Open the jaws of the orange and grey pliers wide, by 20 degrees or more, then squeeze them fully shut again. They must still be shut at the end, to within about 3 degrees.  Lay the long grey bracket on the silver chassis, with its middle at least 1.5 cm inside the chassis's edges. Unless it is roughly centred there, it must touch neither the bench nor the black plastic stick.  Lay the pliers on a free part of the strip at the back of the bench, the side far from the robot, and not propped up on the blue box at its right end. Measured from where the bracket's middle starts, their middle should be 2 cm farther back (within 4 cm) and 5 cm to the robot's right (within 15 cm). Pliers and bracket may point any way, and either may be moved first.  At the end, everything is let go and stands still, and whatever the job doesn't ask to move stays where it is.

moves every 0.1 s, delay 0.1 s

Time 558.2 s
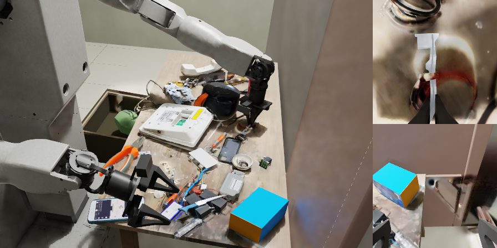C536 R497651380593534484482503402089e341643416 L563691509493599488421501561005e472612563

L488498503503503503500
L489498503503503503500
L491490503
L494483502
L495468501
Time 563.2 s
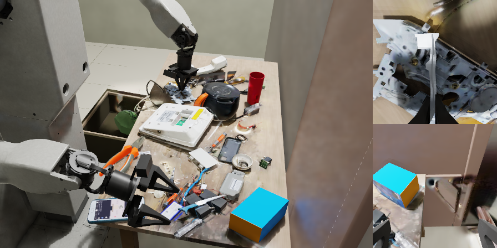C536 R497651380593534484482503402089e341643416 L498685558492599489419500559005e430568616

L499500498
hold
hold
L499500498
L499500499500500500514
L500500500500500500514
L500500500500500500510
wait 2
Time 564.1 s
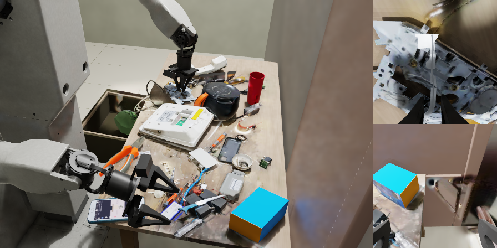C536 R497651380593534484482503402089e341643416 L498685558492599489419500559018e430568616

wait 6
L500488500
L500476500
L498460495
L498449491
L493462479499499500500
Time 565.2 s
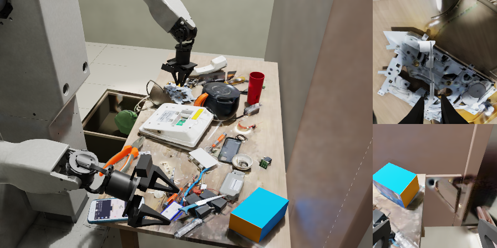C536 R497651380593534484482503402089e341643416 L496673555491599488419500559018e429563617

L488481472
L485492465498500502500
L488497476498500502500
L490498475497500502500
L488499471496500503500
